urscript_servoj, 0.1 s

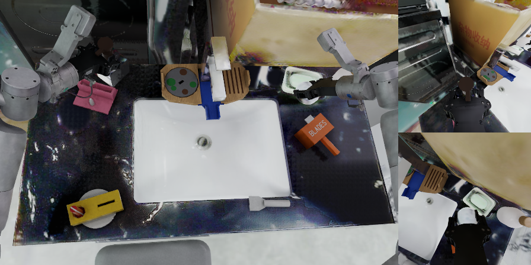R joints 65 62 -61 -65 37 50 48, 561 -431 253, 44 23 -87, 48 -88 1, 52. L joints -39 23 23 -90 -24 56 -22, 616 96 327, 69 -51 -51, -60 -80 -1, 25. Camera 161 -5 1012, 34 -14 -93, -7 -99 13
servoj([1.1281, 1.0863, -1.0631, -1.1345, 0.6465, 0.8730, 0.8454]) # right
rq_move(66) # right
servoj([-0.6773, 0.4013, 0.4058, -1.5637, -0.4167, 0.9695, -0.3873]) # left
rq_move(164) # left

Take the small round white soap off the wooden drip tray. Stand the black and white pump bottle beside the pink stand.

servoj([1.0968, 1.1303, -1.0315, -1.1395, 0.6849, 0.8949, 0.8025]) # right
rq_move(212) # right
servoj([-0.6507, 0.4448, 0.3692, -1.5798, -0.4262, 0.9581, -0.3947]) # left
rq_move(255) # left
